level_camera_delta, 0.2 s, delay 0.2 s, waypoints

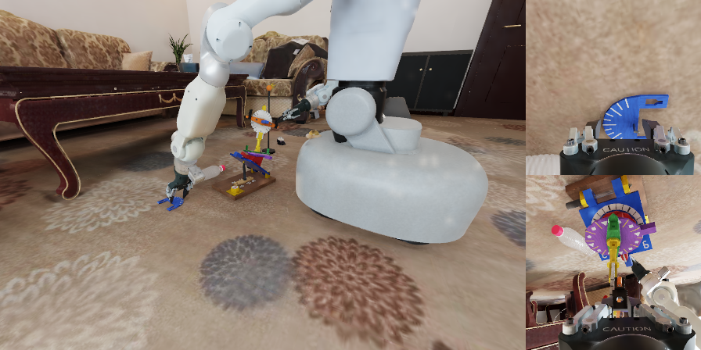R 71 193 1077, -80 36 -48, 46 -14 -88, 19. L -356 460 788, -38 87 32, -65 0 -76, 57. Camera 474, 0 41 91, 100 0 0

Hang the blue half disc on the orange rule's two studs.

R500500500500500500481 L499505502500499500501
